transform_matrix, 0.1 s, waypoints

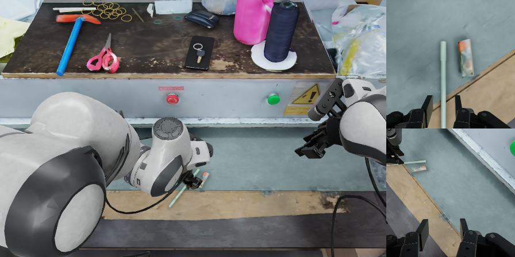R 419 -279 290, 25 34 -91, 78 -63 -2, 44. L 432 37 51, 10 -8 -99, -58 -82 1, 33. Camera -2 7 933, 59 0 -80, 0 -100 0
right matrix: 0.575 0.779 0.250 0.419 0.700 -0.626 0.343 -0.279 0.424 -0.022 -0.905 0.290; gripper: 0.044
left matrix: 0.812 -0.575 0.101 0.432 -0.570 -0.818 -0.081 0.037 0.130 0.008 -0.992 0.051; gripper: 0.033

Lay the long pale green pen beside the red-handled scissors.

right matrix: 0.556 0.785 0.275 0.428 0.699 -0.620 0.356 -0.276 0.450 -0.006 -0.893 0.294
left matrix: 0.811 -0.577 0.101 0.431 -0.571 -0.817 -0.079 0.038 0.128 0.006 -0.992 0.053; gripper: 0.032
